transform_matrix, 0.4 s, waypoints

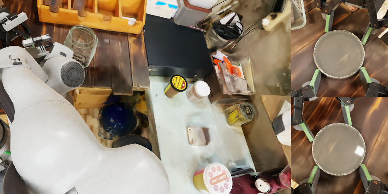R 286 394 122, 16 60 -78, 97 -25 0, 75. L 291 479 127, 8 -62 -78, -99 -13 0, 74. Camera 1 3 875, 55 1 -83, 54 -76 35
right matrix: 0.194 0.968 0.160 0.286 0.757 -0.252 0.603 0.394 0.624 0.004 -0.782 0.122; gripper: 0.075
left matrix: 0.100 -0.992 0.083 0.291 -0.776 -0.130 -0.618 0.479 0.623 -0.002 -0.782 0.127; gripper: 0.074

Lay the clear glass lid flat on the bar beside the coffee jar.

right matrix: 0.197 0.967 0.163 0.285 0.750 -0.256 0.610 0.394 0.631 0.002 -0.775 0.126; gripper: 0.085
left matrix: 0.098 -0.992 0.077 0.291 -0.771 -0.124 -0.624 0.479 0.629 0.001 -0.777 0.128; gripper: 0.086
